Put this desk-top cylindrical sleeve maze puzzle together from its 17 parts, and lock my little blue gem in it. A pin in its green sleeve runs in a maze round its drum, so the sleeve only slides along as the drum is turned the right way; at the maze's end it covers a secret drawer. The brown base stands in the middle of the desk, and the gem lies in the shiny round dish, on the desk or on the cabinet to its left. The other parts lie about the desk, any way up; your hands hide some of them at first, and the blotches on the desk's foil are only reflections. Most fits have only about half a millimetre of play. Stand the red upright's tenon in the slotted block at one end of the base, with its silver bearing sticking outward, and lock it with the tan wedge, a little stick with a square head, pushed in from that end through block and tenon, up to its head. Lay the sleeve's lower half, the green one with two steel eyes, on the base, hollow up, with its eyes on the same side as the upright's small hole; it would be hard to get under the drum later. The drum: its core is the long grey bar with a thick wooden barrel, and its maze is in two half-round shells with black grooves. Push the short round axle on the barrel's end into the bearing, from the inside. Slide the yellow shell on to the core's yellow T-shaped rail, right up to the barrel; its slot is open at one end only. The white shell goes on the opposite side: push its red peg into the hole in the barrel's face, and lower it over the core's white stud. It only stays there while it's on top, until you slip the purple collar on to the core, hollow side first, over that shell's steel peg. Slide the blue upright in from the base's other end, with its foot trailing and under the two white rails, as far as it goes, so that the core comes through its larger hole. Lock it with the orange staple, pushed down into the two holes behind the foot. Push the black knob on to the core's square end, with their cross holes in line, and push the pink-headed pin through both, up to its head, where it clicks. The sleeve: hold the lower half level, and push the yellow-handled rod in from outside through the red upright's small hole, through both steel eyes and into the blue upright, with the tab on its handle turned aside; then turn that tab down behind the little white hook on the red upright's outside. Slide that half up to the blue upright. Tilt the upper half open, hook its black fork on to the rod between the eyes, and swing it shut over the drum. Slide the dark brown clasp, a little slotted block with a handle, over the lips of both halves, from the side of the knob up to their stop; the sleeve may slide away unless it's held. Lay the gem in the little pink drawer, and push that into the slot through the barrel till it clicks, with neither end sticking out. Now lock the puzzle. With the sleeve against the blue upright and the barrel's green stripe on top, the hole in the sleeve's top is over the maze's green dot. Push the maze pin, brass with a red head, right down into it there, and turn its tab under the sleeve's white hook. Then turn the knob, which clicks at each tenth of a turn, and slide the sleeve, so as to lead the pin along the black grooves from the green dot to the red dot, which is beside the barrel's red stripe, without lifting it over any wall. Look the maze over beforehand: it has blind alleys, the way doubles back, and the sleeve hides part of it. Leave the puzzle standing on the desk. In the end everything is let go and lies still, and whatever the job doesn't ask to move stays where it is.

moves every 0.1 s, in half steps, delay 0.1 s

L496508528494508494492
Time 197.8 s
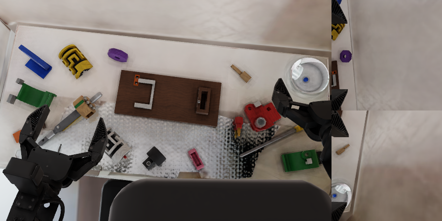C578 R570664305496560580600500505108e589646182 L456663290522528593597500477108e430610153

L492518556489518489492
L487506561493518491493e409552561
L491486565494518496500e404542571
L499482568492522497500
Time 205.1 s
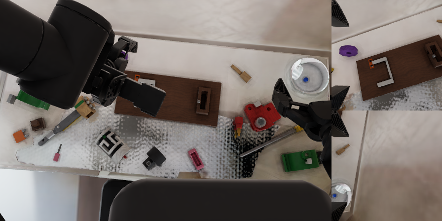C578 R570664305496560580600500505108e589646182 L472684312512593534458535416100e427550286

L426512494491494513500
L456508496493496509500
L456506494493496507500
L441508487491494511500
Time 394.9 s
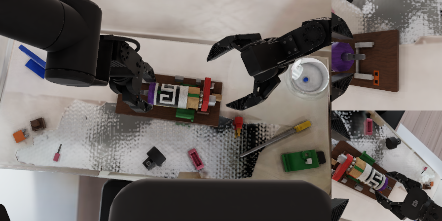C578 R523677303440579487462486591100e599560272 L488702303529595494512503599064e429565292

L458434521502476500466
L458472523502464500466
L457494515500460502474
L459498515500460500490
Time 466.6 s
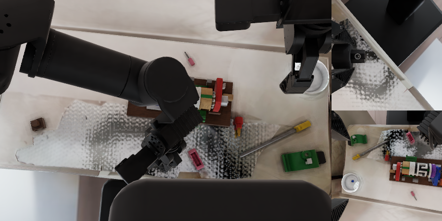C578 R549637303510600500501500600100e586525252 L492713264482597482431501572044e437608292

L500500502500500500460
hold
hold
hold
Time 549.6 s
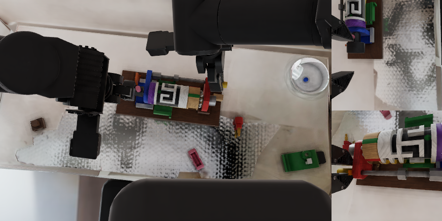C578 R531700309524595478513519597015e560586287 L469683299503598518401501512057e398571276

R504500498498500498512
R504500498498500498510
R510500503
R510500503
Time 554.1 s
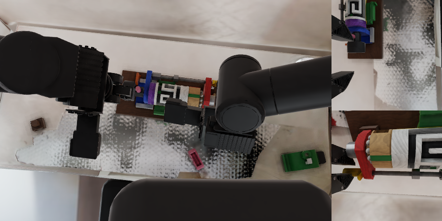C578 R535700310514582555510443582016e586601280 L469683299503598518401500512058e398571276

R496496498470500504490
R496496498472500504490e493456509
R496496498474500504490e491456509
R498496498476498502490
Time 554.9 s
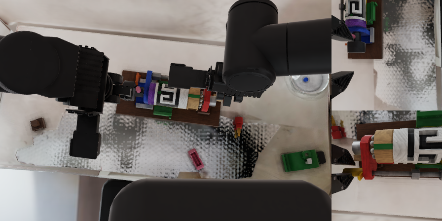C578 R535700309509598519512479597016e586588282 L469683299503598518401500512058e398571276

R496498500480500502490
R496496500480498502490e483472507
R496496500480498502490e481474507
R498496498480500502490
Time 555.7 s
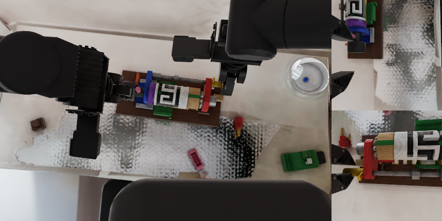C578 R535700308505599486512513598016e580581284 L469683299503598518401500512058e398571276

R496498500482500503490
R496498500490500501490
Re500508500
R496498502500498500528e502508500
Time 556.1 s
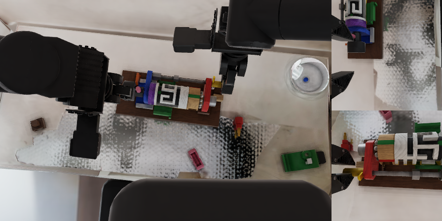C578 R535700308505598479512521597016e578581285 L469683299503598518401500512058e398571276

R496500500500500502528
R496498500500500502523
R496498500500500500509
R494498500
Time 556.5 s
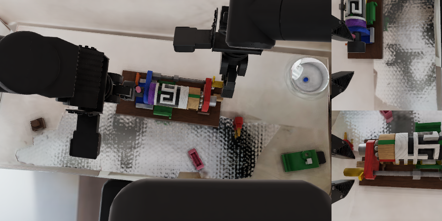C578 R536700308505598479512521597041e579582284 L469683299503598518401500512058e398571276

R494498500
R494498502
R494498502
R494498502
R496498500
R498500500508500505500
R500500500517500507500
R502500496520500504500
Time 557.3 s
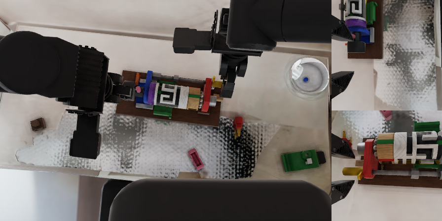C578 R535700309503599483512516598042e580582284 L469683299503598518401500512058e398571276

R498498496518500499500
R494498496518500499500
R494498496520500500500
R496500496520500498500
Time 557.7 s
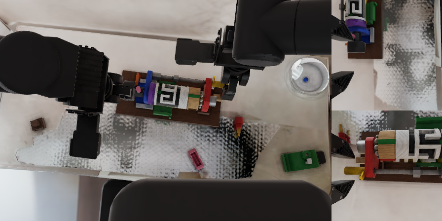C578 R536700309504600498513501599042e586584282 L469683299503598518401500512058e398571276

R496500496520498498500
R494500496520498500500
R496500494518500499500
R496500494518500497500
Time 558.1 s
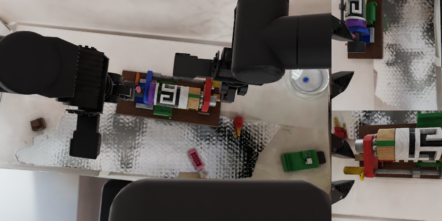C578 R536700309506599516512483598042e588588281 L469683299503598518401500512058e398571276

R496500496520500498500
R496502494520498500500
R498502494520498498500e500512498
R498502494522500498500e496512500
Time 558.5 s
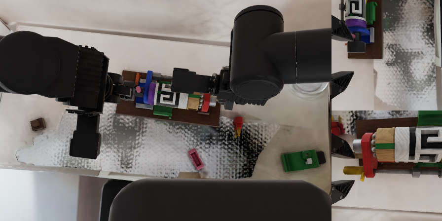C578 R536700310507595530512470595042e590592280 L469683299503598518401500512058e398571276

R496502496524498498500
R498504494524498496500
R499504492524500496500
R495504492526500498492
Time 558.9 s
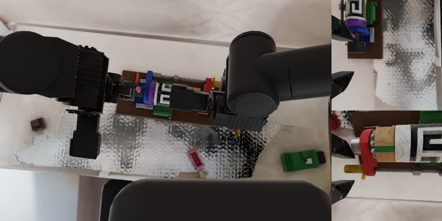C578 R536699311510587548511451587042e589596280 L469683299503598518401500512058e398571276

R497506492530498496492
R497508488530498496491
R497508486528498496495
R497506490528498496495
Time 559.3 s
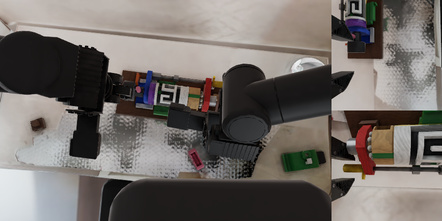C578 R536699311512573567509432573033e587604278 L469683299503598518401500512058e398571276

R497506492530500496500e474534498
R499508492516500497500e480516502
R500506494e494508500
R500500502500500500471
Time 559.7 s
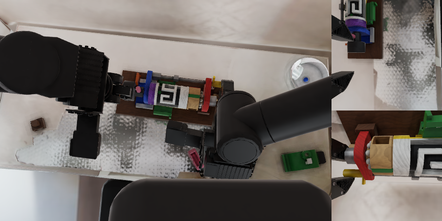C578 R535700309513562578507422562030e584609278 L469683299503598518401500512058e398571276

R500498502500500500471
R500498502502500500480
R500500500500500500487
R500500500500500500487e504504496
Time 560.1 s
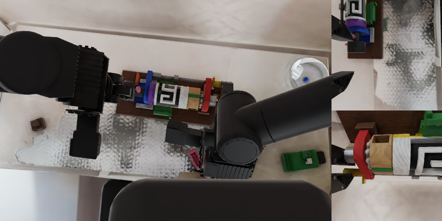C578 R536700310513561578507421561015e584609278 L469683299503598518401500512058e398571276

R500500500500500500487e506508494
hold
hold
hold
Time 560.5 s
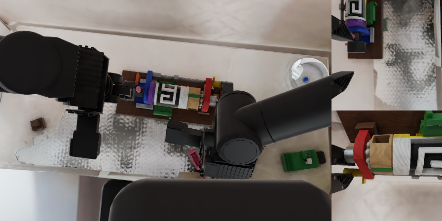C578 R536700310513561578507421561015e584608278 L469683299503598518401500512058e398571276

hold
R498500500486500501490
R496500498472502504490
R496500498465502505490
R496500498465500505490
R496498498467500505490
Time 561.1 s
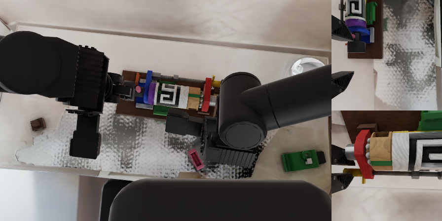C578 R535700310512575565509434574015e585602280 L469683299503598518401500512058e398571276

R498498498467500505490
R498498498468500503490
R498498498470500504490e500458506
R498498498474500504490
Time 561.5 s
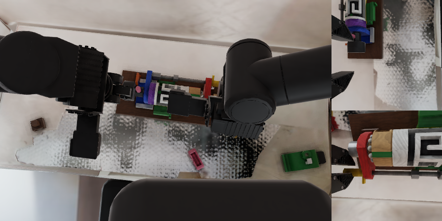C578 R535700309509588546511453588015e587593281 L469683299503598518401500512058e398571276

R500498498474500504490
R500498498474500502490
R498498498476500502490
R498498498478500502490
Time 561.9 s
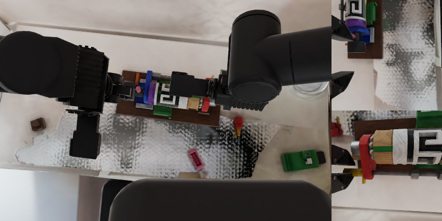C578 R535700309507596528512471595015e587587282 L469683299503598518401500512058e398571276

R498498498480500502490
R500498498480500502490
R498498498480500502490
R498498498478500502490
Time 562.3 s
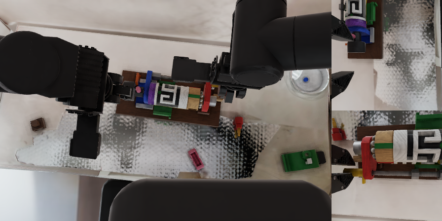C578 R535700309505599513513487598015e586584282 L469683299503598518401500512058e398571276

R498498498478500502490
R498498500480500502490
R498500500480500502490
R498500500480500502490
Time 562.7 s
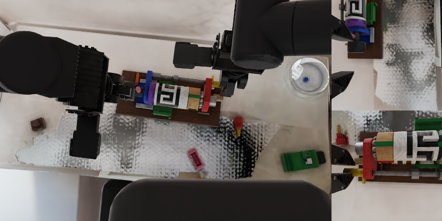C578 R535700308503600497513502599015e584581283 L469683299503598518401500512058e398571276

R498498498480500502490
R498498498478500502490
R498500498474500504490
R498500500484500503490
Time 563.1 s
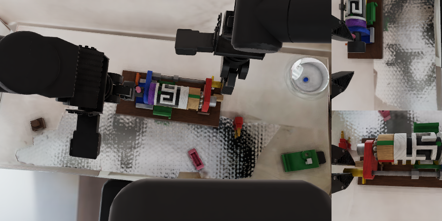C578 R535700308501598481513519597015e581580284 L469683299503598518401500512058e398571276

hold
R498500500500498500529
R498500500500498500529
R498500500500500500524
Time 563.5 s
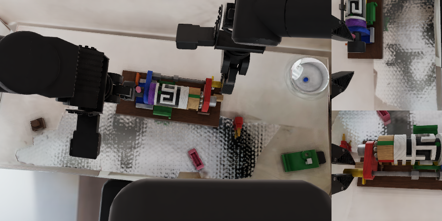C578 R535700308501597476512523596025e579580284 L469683299503598518401500512058e398571276

R500498500500500500509
hold
hold
hold
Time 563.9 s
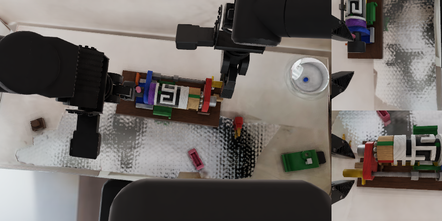C578 R535700308501597476512524596041e579580284 L469683299503598518401500512058e398571276

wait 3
R502500500512500499500
R506502500522500498500
R500498496522500498500e531512492
R498498498520500498500e525516492
R493502493518500499500
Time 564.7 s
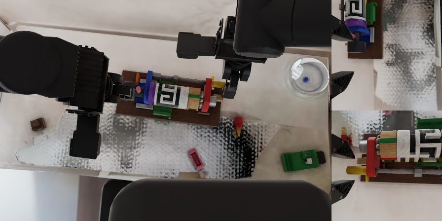C578 R536700309503600493513506599041e584581283 L469683299503598518401500512058e398571276

R494502494518500499500
R496502494520500498500
R496502494520500498500
R497502492518498499500
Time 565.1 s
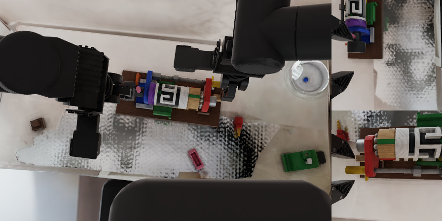C578 R536700309505600507513492599041e586584282 L469683299503598518401500512058e398571276

R498502494518500499500
R498502494518500497500
R496504494518500497500
R496504494520500498500
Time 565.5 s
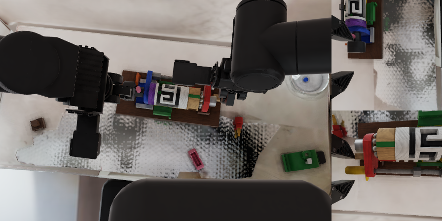C578 R536700310507597522512477597041e588587281 L469683299503598518401500512058e398571276

R498504494522500498500
R499504492522500498500
R499506492522500498500
R499506492524500498500
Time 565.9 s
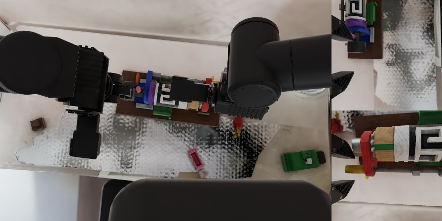C578 R536699310509592539512460591041e589593280 L469683299503598518401500512058e398571276

R499508490524500498500
R499508490526498496492e490528497
R499508490528498496492e486532499
R499508488528498496492
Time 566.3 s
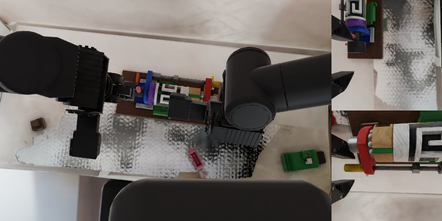C578 R536699311510581558511441580038e588599280 L469683299503598518401500512058e398571276

R501510488529500494495
R499510488529500494495
R499510490528500496500
R501510490516500497500
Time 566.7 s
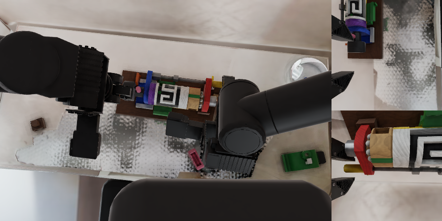C578 R536699311513565575508424564031e585606279 L469683299503598518401500512058e398571276

R501510492e483498507
R500498504502498498471
R500498504502500500471
R500500502500500500480
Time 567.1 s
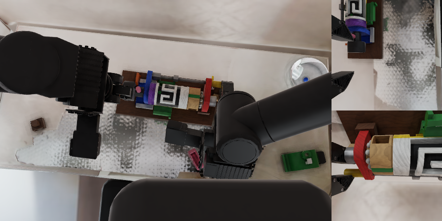C578 R536700310513561578508421561016e582607279 L469683299503598518401500512058e398571276

R500500500500500500486
R500500500500500500486e504506496
R500500500500500500486
hold
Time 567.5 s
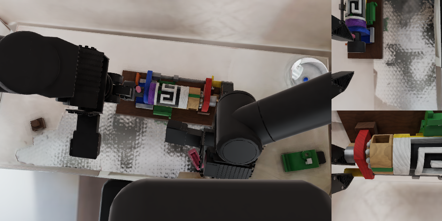C578 R536700310513561578507421561016e582607279 L469683299503598518401500512058e398571276

hold
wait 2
R500500500486500501490
R498502498472500504490
R498500498465500505490
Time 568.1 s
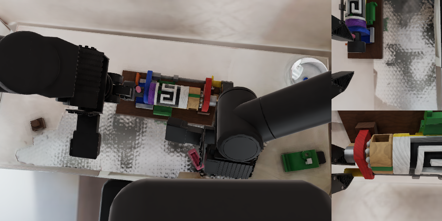C578 R536700310513566574508425566016e583605280 L469683299503598518401500512058e398571276

R498500498465500505490
R498498498466500503490
R498498498468500503490
R498498498470500504490
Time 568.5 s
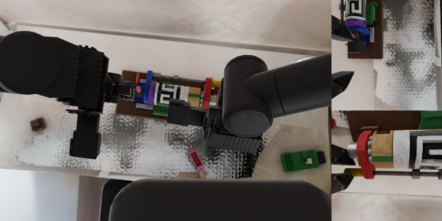C578 R535700309510584553510446584016e586594281 L469683299503598518401500512058e398571276

R500500498472502504490
R498500498472502504490
R498498498474500504490
R500498498476500504490
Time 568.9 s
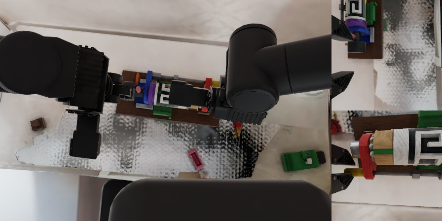C578 R535700309508593535511465593016e587588282 L469683299503598518401500512058e398571276

R500498498476500504490
R498498498476500502490
R500498498478500502490
R498498500480500502490
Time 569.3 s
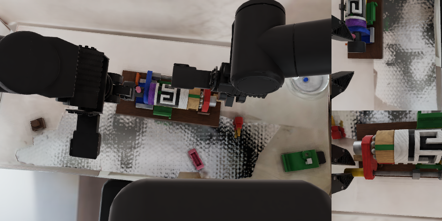C578 R535700309506598518512482598016e587584282 L469683299503598518401500512058e398571276

R500500500480500502490
R498500500480500502490
R500498498480500502490
R500498498480500502490
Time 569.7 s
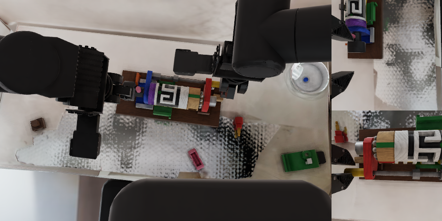C578 R535700308504600505513495599016e585582282 L469683299503598518401500512058e398571276

R498498500478500502490
R498500500478500502490
R498500500480500502490
R500500500478500502490
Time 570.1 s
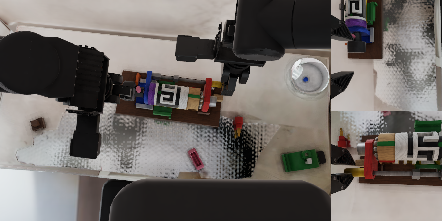C578 R535700308502599489513511599016e582580283 L469683299503598518401500512058e398571276

R500500500476500502490
R500500500486500501490
hold
R498500500500500500522
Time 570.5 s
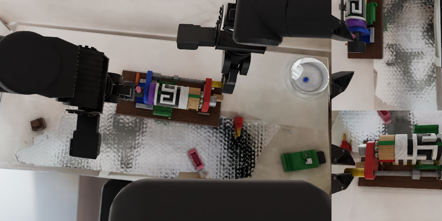C578 R535700308501597477513523596016e579580284 L469683299503598518401500512058e398571276

R498500500500500500522
R498500500498500500518
R498500500498500500507
hold
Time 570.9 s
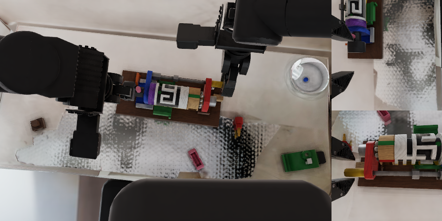C578 R535700308501597476513524596035e579580284 L469683299503598518401500512058e398571276

hold
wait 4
R502500500510500499500
R502500500518500497500
R500498496520498498500e529508492
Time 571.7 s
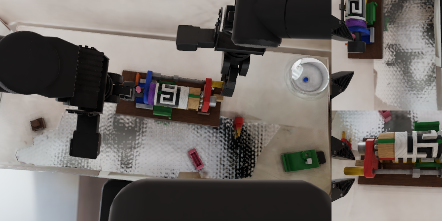C578 R536701308502598481513519597035e580580284 L469683299503598518401500512058e398571276

R498496498520498500500e529512492
R494498494520500500500
R496498496520500498500
R496498496516500499500
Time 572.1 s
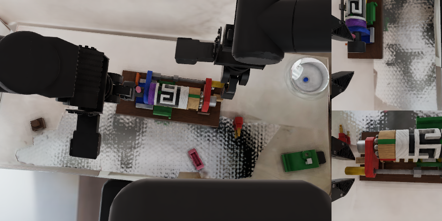C578 R536700309504600499513500599035e584582283 L469683299503598518401500512058e398571276

R498500496514500499500
R500500496508500499500
R496500494
R500498500502500502465
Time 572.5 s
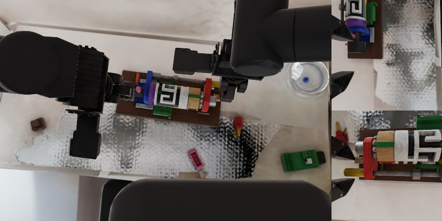C578 R535700308505600505513494599035e586583282 L469683299503598518401500512058e398571276

R500498500502500502465
R500498500500500500475
R498498500500500500486
R498498500500500500486
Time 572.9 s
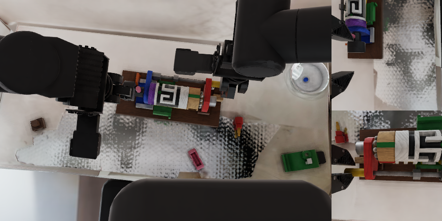C578 R536700308504600506513494599015e586583282 L469683299503598518401500512058e398571276

R500498500500500500486
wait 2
R498498500496500502490
R496498500490500501490
R498498500484500503490
R498498500480500502490
R498498500480500502490
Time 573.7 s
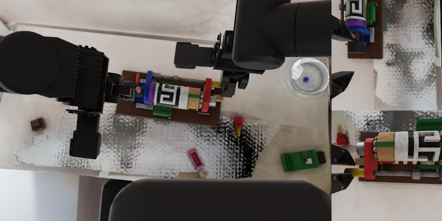C578 R535700308503600494513505599015e584582283 L469683299503598518401500512058e398571276

R498498500480500502490
R498498500478500502490
R498498500476500504490
R498500502486500503490
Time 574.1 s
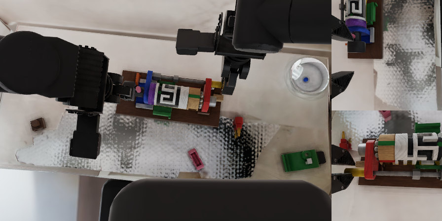C578 R535700308501598480513519597015e581581284 L469683299503598518401500512058e398571276

hold
hold
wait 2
R498498500508500499490
R498498502516500497490
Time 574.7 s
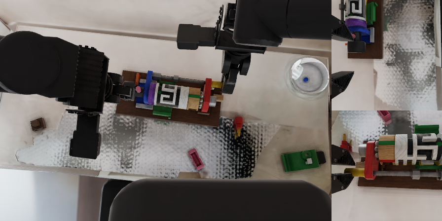C578 R535700308501597477513522597015e580581284 L469683299503598518401500512058e398571276

R498498500518498497490
R498498500518500499490
R498498498516500499490
R498498498512500499490
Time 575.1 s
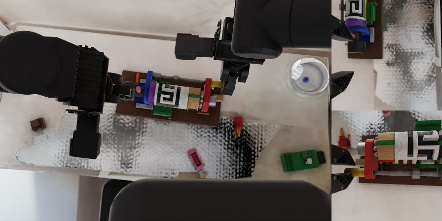C578 R535700308503599490513509599015e583581283 L469683299503598518401500512058e398571276

R498498498506500500490
hold
R498498498500500500526
R498498500500500500526
